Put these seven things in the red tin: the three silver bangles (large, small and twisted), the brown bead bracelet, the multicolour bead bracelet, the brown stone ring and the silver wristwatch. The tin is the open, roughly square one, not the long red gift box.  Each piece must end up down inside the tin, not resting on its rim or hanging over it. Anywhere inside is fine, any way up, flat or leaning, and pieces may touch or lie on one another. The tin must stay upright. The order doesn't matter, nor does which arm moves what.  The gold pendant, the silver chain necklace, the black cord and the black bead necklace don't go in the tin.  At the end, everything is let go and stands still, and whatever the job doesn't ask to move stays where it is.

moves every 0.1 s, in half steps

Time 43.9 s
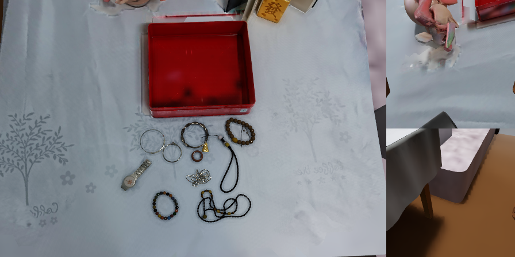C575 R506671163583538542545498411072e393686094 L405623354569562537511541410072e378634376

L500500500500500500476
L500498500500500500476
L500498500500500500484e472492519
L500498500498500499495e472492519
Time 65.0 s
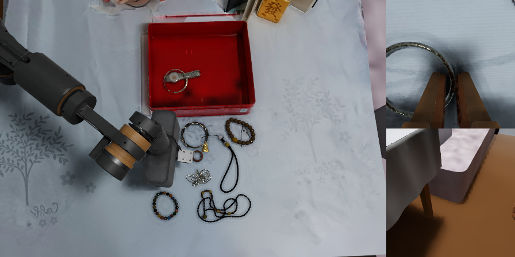C575 R506671163583538541545498411072e393686094 L491693284510599499490500400006e416625323

hold
L500500500500500500495
L501500498500500500495
L500476500
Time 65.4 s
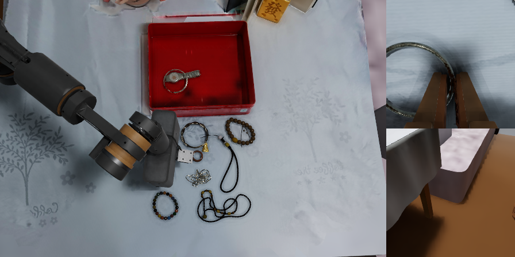C575 R506671163583538541545498411072e393686094 L491693284510599499490500400004e416624323

L500452500
L504422506
L503400513
L509404543500492491497
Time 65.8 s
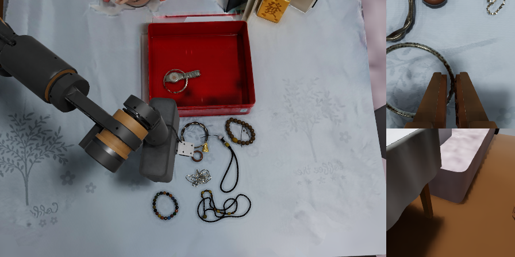C575 R506671163583538541545498411072e393686094 L491676286511599499491500400004e416616325

L514420570501484485497
L513432590501482485497
L513440592500482487497
L509466556500490491497
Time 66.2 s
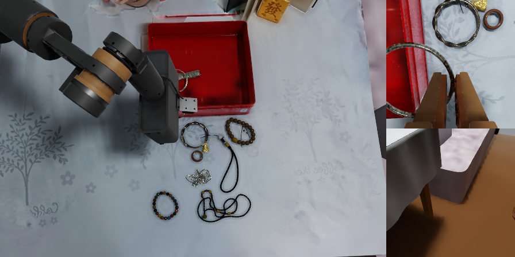C575 R506671163583538541545498411072e393686094 L494663304521598501503501400004e413611338

L503490515
hold
hold
hold
L516526548497496496497e490516520
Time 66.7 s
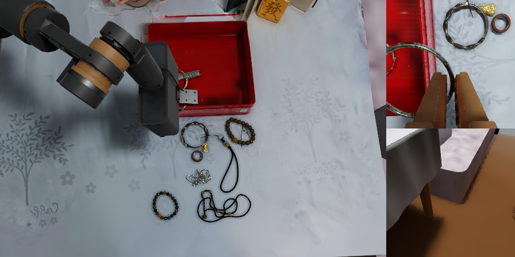C575 R506671163583538541545498411072e393686094 L495663306523597501504500400004e411612341

L542590663496486491497e465552563
L536642763500480487497e440576591
L505626732505482491497e443566576
L490560607503490499497e473530531
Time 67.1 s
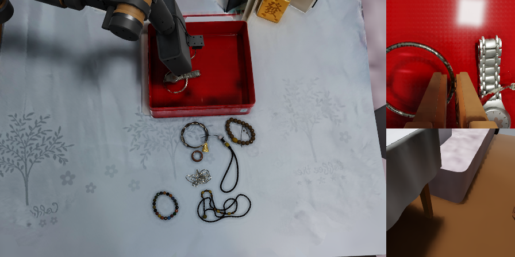C575 R506671163583538541545498411072e393686094 L499686348529596505515500401004e402623354

L495514518
hold
hold
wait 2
L502512501
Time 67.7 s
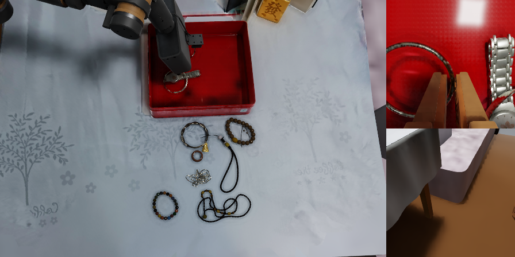C575 R506671163583538541545498411072e393686094 L500686348529596504515500401004e402624355

L502524501502502501497
L500526500
L498514499500500500520
L499504502500500500520
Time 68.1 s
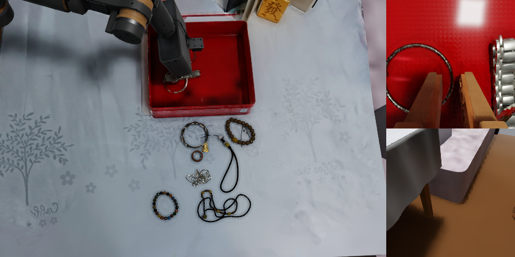C575 R506671163583538541545498411072e393686094 L500690348529596505514500401015e402625354

L499498502500500500514
hold
L501478498
L500458496
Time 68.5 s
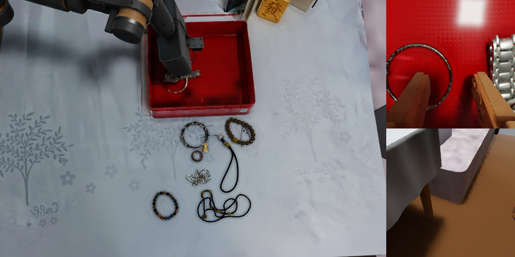C575 R506671163583538541545498411072e393686094 L500687348529596505514501401024e403624354

L496442469501500503500
L492434444501502507500
L493438427498502508500
L491444421498502508500
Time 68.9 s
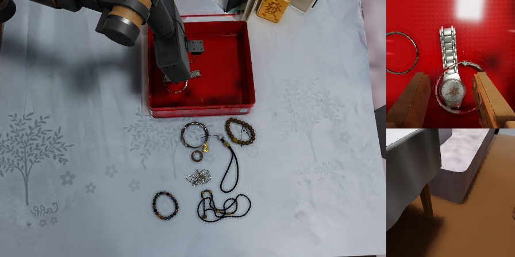C575 R506671163583538541545498411072e393686094 L498675336524597504514501401024e406617350

L490448419500502509500
L490448419500502509500
L494468450
L500490487
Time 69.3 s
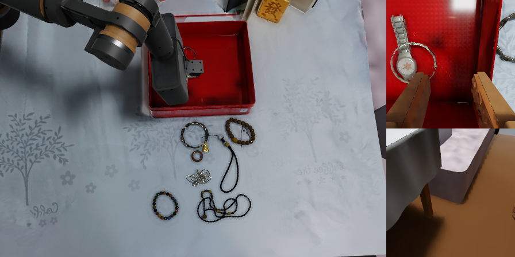C575 R506671163583538541545498411072e393686094 L496666322519598503512501401024e411611343

hold
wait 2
L499510466499500502500e508504484
L494534380497500505500e527514439
L480558290497502510500e540524390
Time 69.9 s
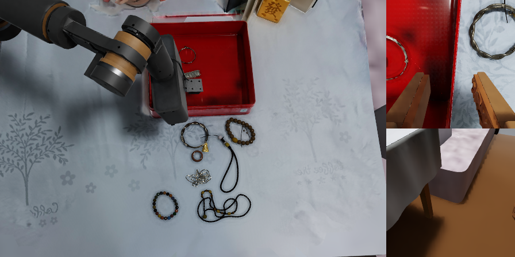C575 R506671163583538541545498411072e393686094 L495671307516599503514500401024e413613336

L458570245498504513500e540528361
L444560262499504511500e527524368
L455538342499504506500e513516410
L478516433e504508462
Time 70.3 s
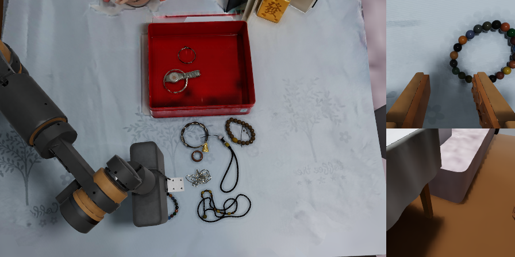C575 R506671163583538541545498411072e393686094 L486682265510599500511499401024e419617313

L496504491
hold
hold
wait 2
L502512501
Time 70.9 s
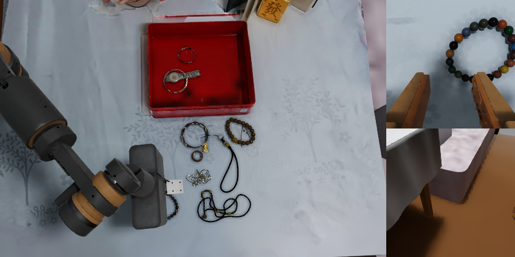C575 R506671163583538541545498411072e393686094 L486682265510599501511500401024e419618313

L502522501
L500528500
L502530501
L502530501
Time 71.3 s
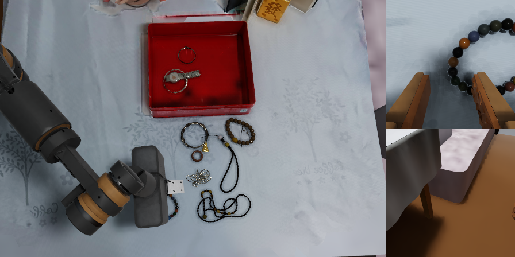C575 R506671163583538541545498411072e393686094 L486688266510599501512500401024e418621312

L502528501
L502520501
L500514500
L501510498
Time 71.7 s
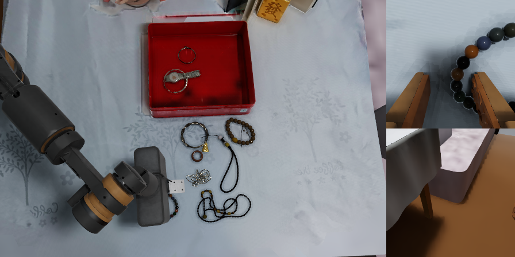C575 R506671163583538541545498411072e393686094 L487692266510599501512500401024e418623312

L500508500
L500506500
L500504500500500500486
L500502500500500500486
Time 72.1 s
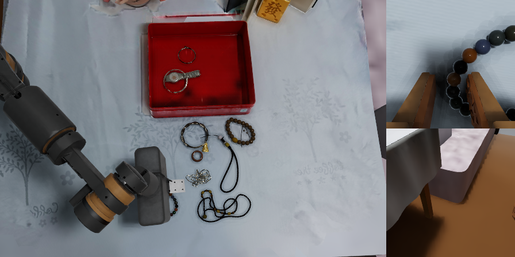C575 R506671163583538541545498411072e393686094 L487693266510599501512500401014e418623312

L500502500500500500492
hold
hold
hold
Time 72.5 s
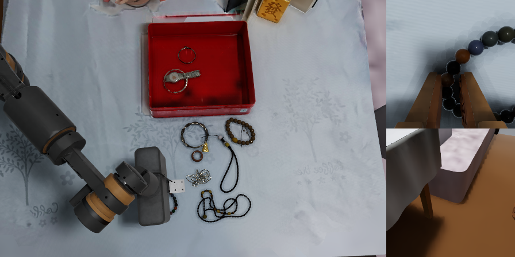C575 R506671163583538541545498411072e393686094 L487693266510599501512500401009e418623312

L501500498500500500491
L500500500500500500491
L500478500500500500494
L502456501500500500494
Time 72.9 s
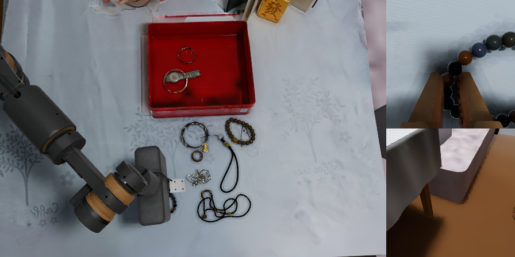C575 R506671163583538541545498411072e393686094 L487691267510599501512500401007e418622313

L513430522502500492494
L520416544503500486494
L527424566502500483494
L535438581503500481494
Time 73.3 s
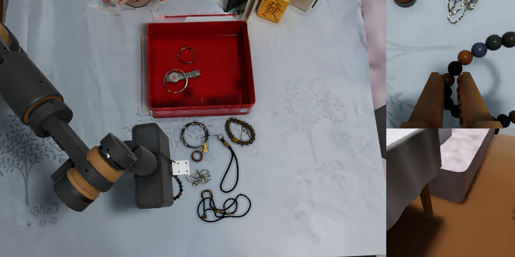C575 R506671163583538541545498411072e393686094 L491675276520598503511501401007e417615322

L537444586503498481494
L536444584502498483494
L522468549500500491494
L506490514
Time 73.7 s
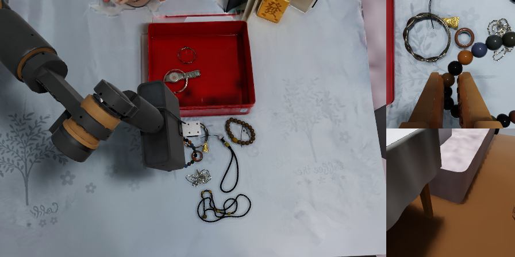C575 R506671163583538541545498411072e393686094 L497666290529596505513501401007e415611332

hold
hold
hold
L508502511e498502504
L527506539497500496494e495504513
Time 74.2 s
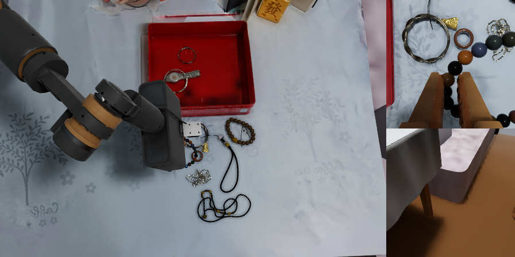C575 R506671163583538541545498411072e393686094 L499667291530595503511500401007e415612333

L550510577497500492494e492508525
L563514618498500490494e488510532
L566516644499500488494e484512535
L558514658502498487494e484512535
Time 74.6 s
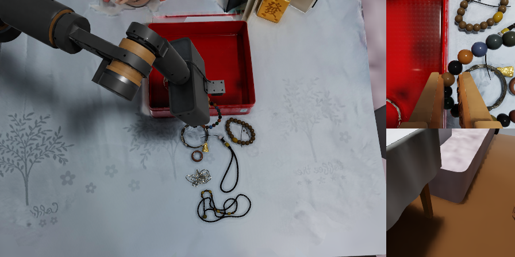C575 R506671163583538541545498411072e393686094 L512669316538593502510498400007e412613339

L545512653504496488494e486512531
L531510628505496489494e487510525
L515508580504498493494e491506518
L504504531e496502507
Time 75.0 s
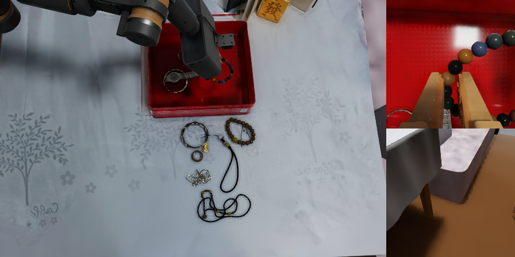C575 R506671163583538541545498411072e393686094 L518671340543590506512500401007e410615344

L499500506
hold
hold
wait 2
L500512500
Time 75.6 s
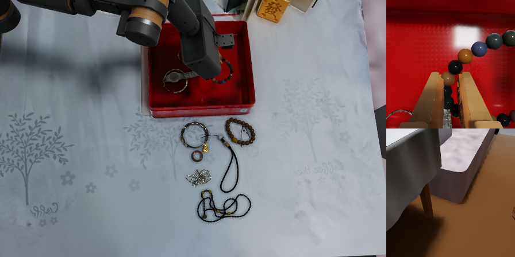C575 R506671163583538541545498411072e393686094 L518671339544590505512500401007e410616344

L500524500
L500530500
L500530500
L500530500
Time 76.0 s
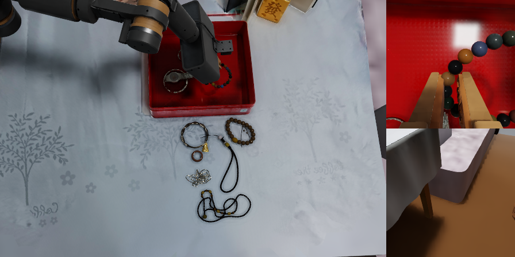C575 R506671163583538541545498411072e393686094 L518677339544590505511500401007e410618344

L498528499
L498528499
L499530502
L500530500
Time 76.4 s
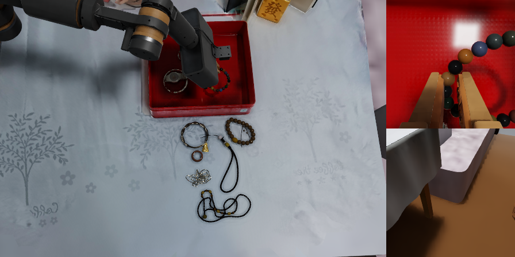C575 R506671163583538541545498411072e393686094 L518683339544590505511500401007e409622343

L500530500
L500528500
L498528499
L498516499499498502519
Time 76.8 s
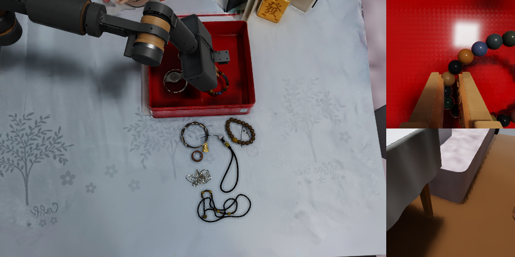C575 R506671163583538541545498411072e393686094 L518689339543590505512500401009e409624342

L500504500499498502519
L501498498500500500513
L500496500
L498476499
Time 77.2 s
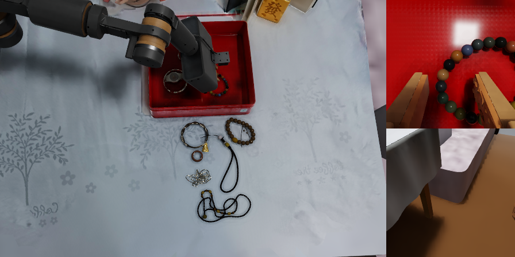C575 R506671163583538541545498411072e393686094 L518688339543590505512500401025e409624342

L498456495
L485438468501484498500
L470430444504468497500
L463434432505466496500
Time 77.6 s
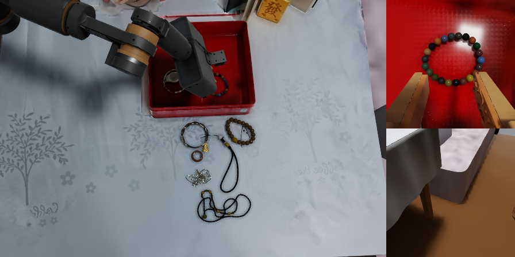C575 R506671163583538541545498411072e393686094 L513676331542590513529500404025e409618344

L460442425503466495500
L459444423504466497500
L460444421504468497500
L461442417502468496500
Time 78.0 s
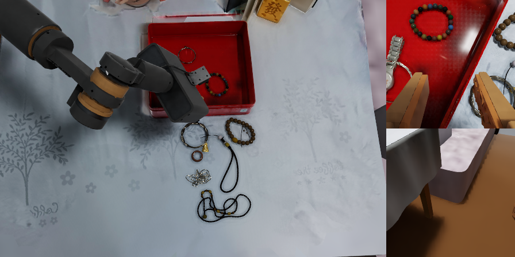C575 R506671163583538541545498411072e393686094 L504664315539588526553501416025e412612340

L461442419502466496500
L479466453502482496500
L497490485
hold
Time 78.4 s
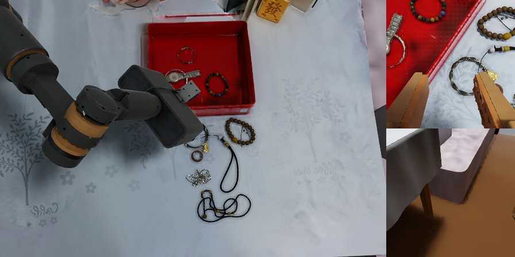C575 R506671163583538541545498411072e393686094 L500658306538588530562501422025e415608333

hold
hold
L499514497499492502500e505504487
L498546490501476503500e513520462
L495580479502460501500e519540433
